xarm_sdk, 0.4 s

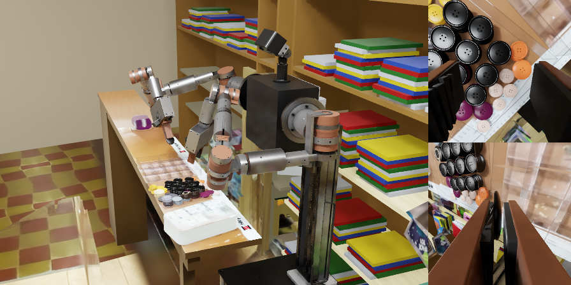R 406 -108 157, -10 55 -83, 12 -82 -56, 5. L 358 86 129, 18 -27 -95, -70 -71 7, 44. Camera 854 1680 797, -32 -88 -34, -94 34 0
right.set_servo_cartesian([406.3, -108.3, 157.4, -146.1, 1.1, 9.0])
right.set_gripper_position(61)
left.set_servo_cartesian([357.7, 85.7, 128.8, 175.6, -18.4, -43.4])
left.set_gripper_position(520)

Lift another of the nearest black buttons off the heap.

right.set_servo_cartesian([411.6, -129.9, 105.6, -157.5, 0.1, 1.9])
right.set_gripper_position(14)
left.set_servo_cartesian([352.7, 100.9, 77.6, 178.8, -3.1, -27.0])
left.set_gripper_position(513)
